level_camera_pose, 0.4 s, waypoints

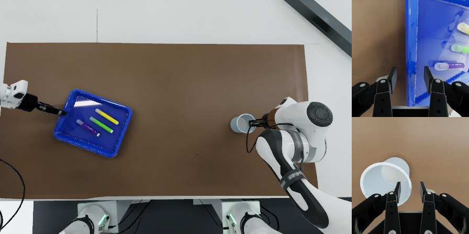R 391 772 50, 0 100 0, 100 0 9, 40. L -536 826 107, 54 82 -21, 77 -58 -27, 45. Camera 870, 2 99 10, 100 -3 0
R598693263500600500600500509040 L366707277554582479577442473045

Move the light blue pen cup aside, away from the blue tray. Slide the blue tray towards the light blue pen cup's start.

R597696263499600501600501509036 L367709277553583481578444472041
